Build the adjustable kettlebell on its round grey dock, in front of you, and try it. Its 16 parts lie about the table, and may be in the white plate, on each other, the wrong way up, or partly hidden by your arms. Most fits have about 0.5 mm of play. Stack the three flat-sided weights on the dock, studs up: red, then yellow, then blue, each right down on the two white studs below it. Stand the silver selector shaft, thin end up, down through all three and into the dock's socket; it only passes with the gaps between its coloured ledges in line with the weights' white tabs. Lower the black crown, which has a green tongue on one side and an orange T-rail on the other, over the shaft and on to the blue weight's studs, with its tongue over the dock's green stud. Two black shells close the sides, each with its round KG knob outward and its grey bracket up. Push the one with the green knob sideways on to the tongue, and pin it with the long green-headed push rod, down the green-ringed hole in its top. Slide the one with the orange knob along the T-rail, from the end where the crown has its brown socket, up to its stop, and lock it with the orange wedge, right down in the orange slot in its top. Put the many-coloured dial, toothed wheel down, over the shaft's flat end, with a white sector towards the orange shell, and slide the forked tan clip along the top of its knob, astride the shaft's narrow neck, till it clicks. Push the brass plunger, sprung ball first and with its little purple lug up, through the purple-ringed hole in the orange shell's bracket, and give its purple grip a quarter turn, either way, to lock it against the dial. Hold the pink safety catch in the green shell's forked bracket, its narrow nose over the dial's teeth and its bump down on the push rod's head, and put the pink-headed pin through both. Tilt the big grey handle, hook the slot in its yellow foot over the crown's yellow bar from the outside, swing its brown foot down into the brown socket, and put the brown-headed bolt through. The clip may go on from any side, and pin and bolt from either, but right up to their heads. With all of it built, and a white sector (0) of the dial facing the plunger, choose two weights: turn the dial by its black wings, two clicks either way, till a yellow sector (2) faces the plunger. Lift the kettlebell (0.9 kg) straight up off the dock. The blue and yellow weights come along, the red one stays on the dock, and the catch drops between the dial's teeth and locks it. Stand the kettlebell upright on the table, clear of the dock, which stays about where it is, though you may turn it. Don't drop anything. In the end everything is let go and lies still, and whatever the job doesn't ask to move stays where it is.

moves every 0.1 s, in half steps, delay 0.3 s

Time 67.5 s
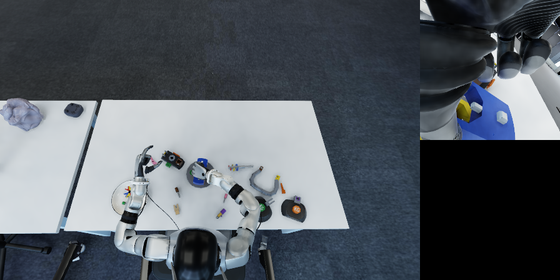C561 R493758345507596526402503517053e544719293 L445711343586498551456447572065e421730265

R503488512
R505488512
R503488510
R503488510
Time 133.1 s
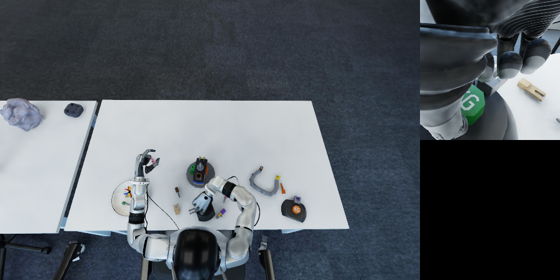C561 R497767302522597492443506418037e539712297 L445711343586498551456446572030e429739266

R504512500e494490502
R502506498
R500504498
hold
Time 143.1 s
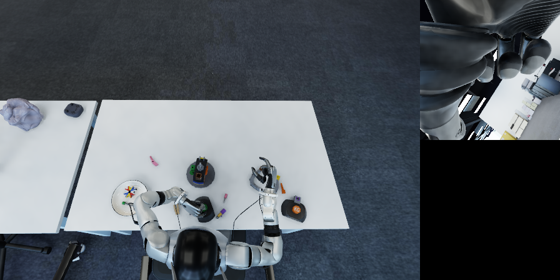C561 R556712336419483556555446564046e566732253 L496770302566570526546489412037e439719296

L502466496
L504484494
L504494496
L502496500
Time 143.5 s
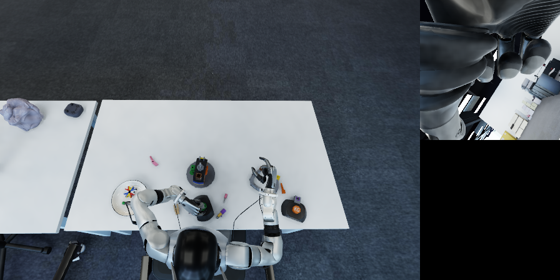C561 R556712336419483556555446564046e566732253 L495765302565571527546491412037e437715297

L502496500
L500496502
L500496502
L502496500
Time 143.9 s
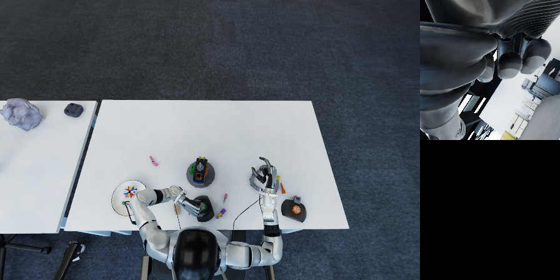C561 R556712336419483556555446564046e566732253 L495764302565572526546490412037e437714297

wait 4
L498474508500492498490
L499450512498484496490
L499440516491462489490
L501444514487444481490
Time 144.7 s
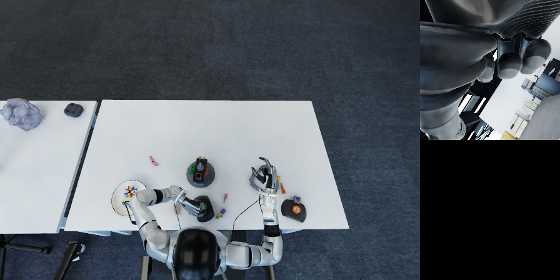C561 R556712336419483556555446564046e566732253 L495763302565571526546490412037e436713296

L497440520484430475490
L496432526484428473490
L488430535480426473490
L482430539478426473490
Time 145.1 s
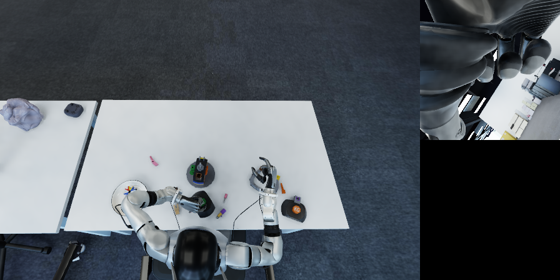C561 R556712336419483556555446564046e566732253 L494754305560569540567484428037e430708293

L471438544474426474490
L463442548472428474490
L449456555470428472490
L440466560468430470490
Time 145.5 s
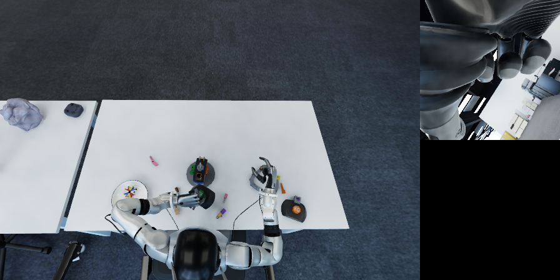C561 R556712336419483556555446564046e566732253 L491742312546567559589467468037e423706286

L430488562464432468490
L424504565462434468490
L424528563456438467490
L426540563452440465490
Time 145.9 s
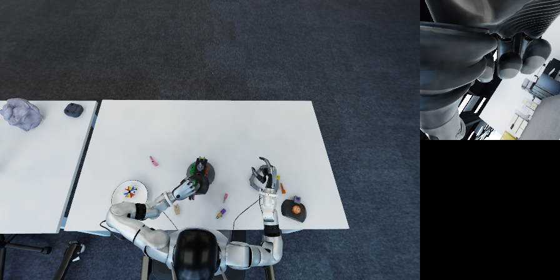C561 R556712336419483556555446564046e566732253 L482735322529572563586452515037e420704282

L438554560448446463490e502526500
L449558553446452461490e506530506
L467558548443458459490
L475552548443462457490
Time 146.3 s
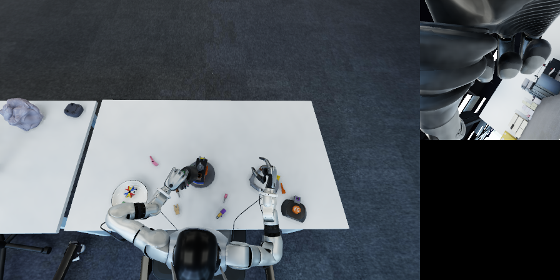C561 R556712336419483556555446564046e566732253 L470740333522583551562448559037e420706281

L487554543439466456490
L488552541437470454490
L496546538439474452490
L500538538441476450490
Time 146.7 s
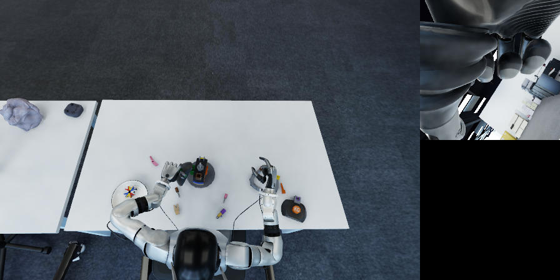C561 R556712336419483556555446564046e566732253 L465750341532591526532464588037e422710284

L502526534447480451490
L504518528453482453490
L509516521472488468490
L517520519487494483490
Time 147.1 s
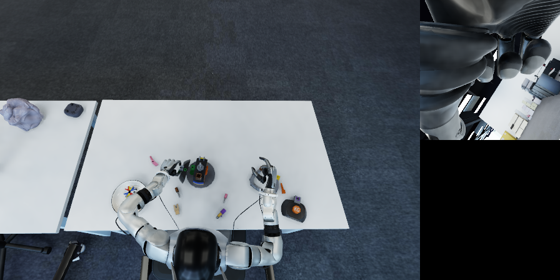C561 R556712336419483556555446564046e566732253 L465760347555584497511496599037e426715288

L513512513498498494490
L502504508
L496496506
L500496504
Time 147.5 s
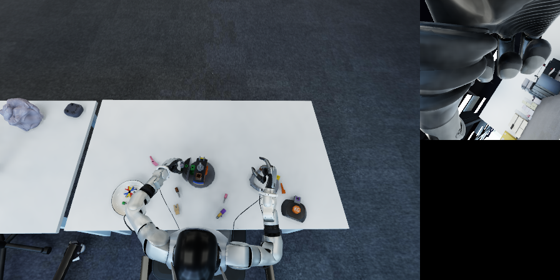C561 R556712336419483556555446564046e566732253 L467764350569571487506513599037e431719292

L500496504
L500496504
L500496504
L500496502
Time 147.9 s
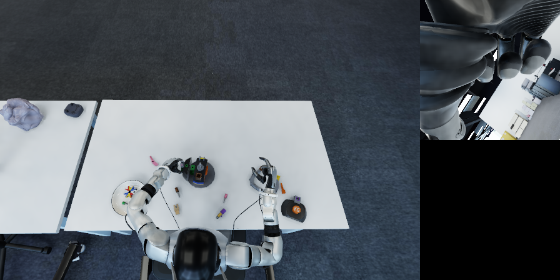C561 R556712336419483556555446564046e566732253 L467765351569571487505513599037e432719292

hold
hold
hold
hold
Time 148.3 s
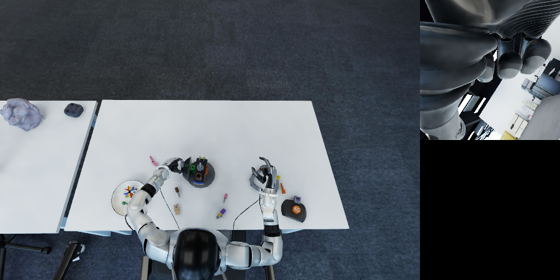C561 R556712336419483556555446564046e566732253 L467765351570571488505512599037e433719292

L504504500
L506508500
L508510500
L506514498502498502490
L502512498
L500512496
L500512494
L500510494
